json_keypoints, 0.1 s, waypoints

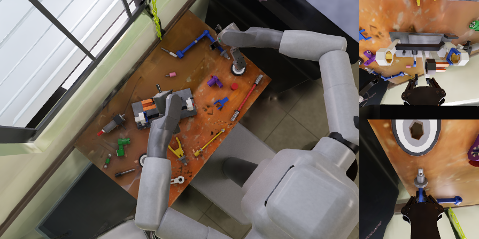R 497 -357 17, 23 -7 -97, 19 98 -2, 13. L 521 -21 144, 23 -14 -96, 50 87 -1, 26. Camera 368 78 1330, 3 -6 -100, -78 -62 1
{"right": {"points": [469.3, -348.9, 133.9, 493.7, -373.2, 17.7, 500.0, -340.9, 16.9]}, "left": {"points": [492.8, -3.4, 259.3, 532.4, -0.8, 143.7, 509.5, -40.2, 144.0]}}

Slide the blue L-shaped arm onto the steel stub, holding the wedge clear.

{"right": {"points": [468.5, -349.6, 133.9, 494.2, -367.3, 17.6, 498.0, -347.7, 17.2]}, "left": {"points": [480.9, -17.4, 241.2, 520.3, -14.9, 125.8, 495.4, -51.1, 124.9]}}
